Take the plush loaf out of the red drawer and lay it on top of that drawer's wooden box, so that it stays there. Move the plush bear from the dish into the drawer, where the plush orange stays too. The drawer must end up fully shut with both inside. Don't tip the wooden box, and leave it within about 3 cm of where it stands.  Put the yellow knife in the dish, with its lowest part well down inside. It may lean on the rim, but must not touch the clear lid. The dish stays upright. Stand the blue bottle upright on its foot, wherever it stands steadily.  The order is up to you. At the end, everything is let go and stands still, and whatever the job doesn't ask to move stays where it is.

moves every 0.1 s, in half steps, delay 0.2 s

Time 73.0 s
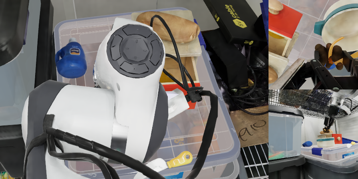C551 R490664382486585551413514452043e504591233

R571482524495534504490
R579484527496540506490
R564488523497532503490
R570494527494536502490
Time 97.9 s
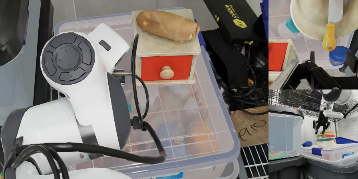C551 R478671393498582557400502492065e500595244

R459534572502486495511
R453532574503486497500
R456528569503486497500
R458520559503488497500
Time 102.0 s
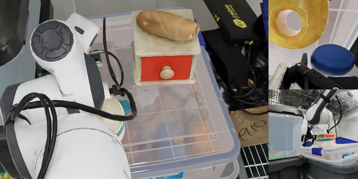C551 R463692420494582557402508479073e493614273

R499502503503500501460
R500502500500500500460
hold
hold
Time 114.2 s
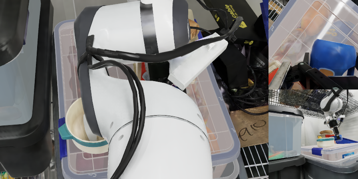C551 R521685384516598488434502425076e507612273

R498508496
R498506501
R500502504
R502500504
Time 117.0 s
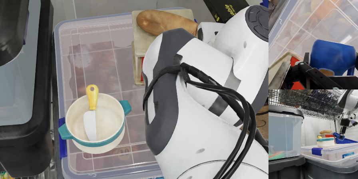C551 R527683388471589534433507426075e515599253

R499502468541500530490
R499502468540500528490
R499502468540502528490
R498502470540502528490
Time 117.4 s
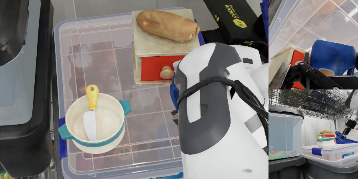C551 R528683387458575550432510428075e516597248

R496502469540502528490
R491502469540500528490
R489500470541500530490
R490500472540500528490
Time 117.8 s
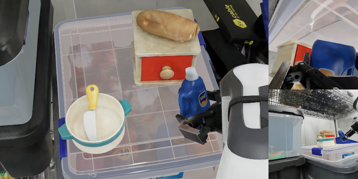C551 R530683385447552567428514433075e518596247

R492504475539500529490
R492512482528500521490
R492518486516500513490
R489520489509498507490
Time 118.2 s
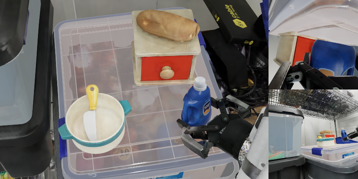C551 R531683383442530576425516436075e520597247

R485516491507498506490
R485510491506498504490
R487506490
R488504488
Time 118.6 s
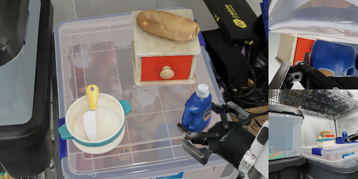C551 R531686383442526577424517437075e522598248

R488502488
R488502488
R491502489
R494500492
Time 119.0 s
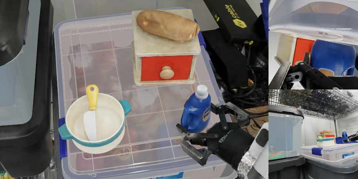C551 R530686383441525577424517437075e523598249

R498498494
R498496496
R498496496
R498496496
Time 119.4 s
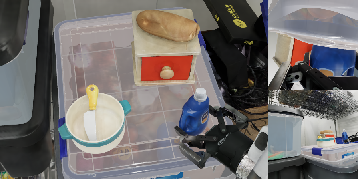C551 R530687382441524577424517437075e523598248

R499496498
hold
hold
hold
hold
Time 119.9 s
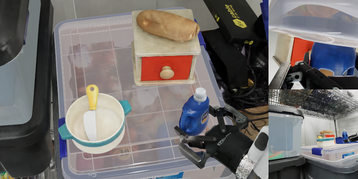C551 R529686382441524577424517437075e522598248

hold
R500502500498500501514
R500502500498500501510
R500502500498500501510
R500502500498500501505
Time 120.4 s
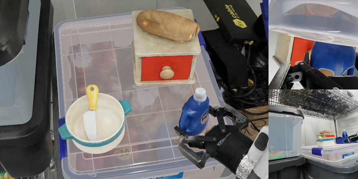C551 R529686381441524577424517437081e522598248

hold
hold
hold
hold
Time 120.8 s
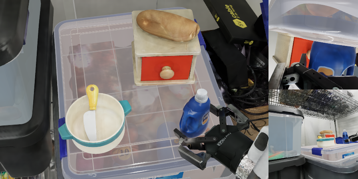C551 R529686381441524577424517437085e522598248

hold
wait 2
R509498490
R516496480
R522494471
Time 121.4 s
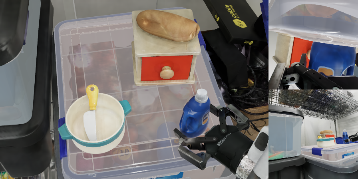C551 R529686381441524577424516437085e522598248

R526492463
R523488457
R523484453
R523470451
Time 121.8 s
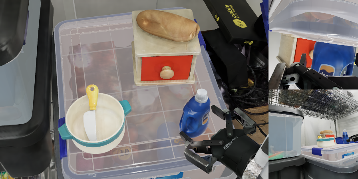C551 R534686378442524578423516438085e522597246

R524458449
R524448449
R521442447
R511456460
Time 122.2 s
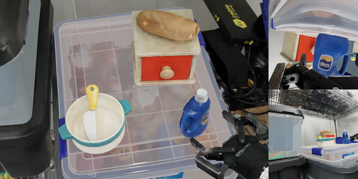C551 R539682373442524578423516438085e522595242

R503472471
R494488481
R492498486
R493502490
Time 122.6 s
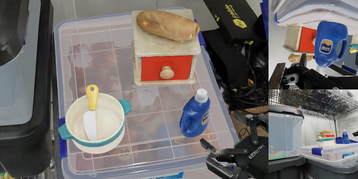C551 R541676369443524578423517438085e520594238

R494500492
R498498494
R498498496
hold
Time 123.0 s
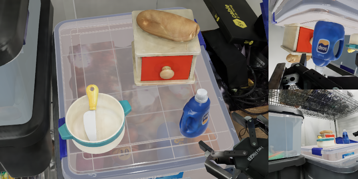C551 R540677368441524577424516437085e519593237

hold
hold
hold
hold
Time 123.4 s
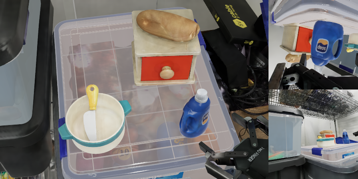C551 R540676367441524577424516437085e519593237

hold
hold
hold
hold
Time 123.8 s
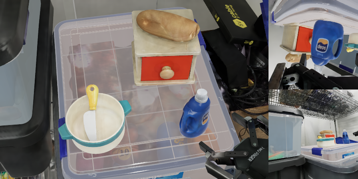C551 R540676367441524577424516437085e519593237

hold
hold
hold
hold
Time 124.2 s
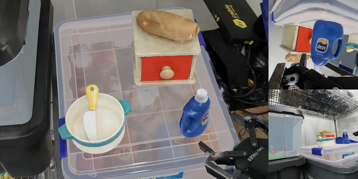C551 R540676367441524577424516437085e519593237

hold
hold
hold
hold
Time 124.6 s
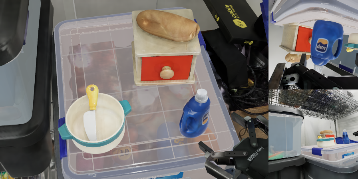C551 R540676367441524577424516437085e519593237

done
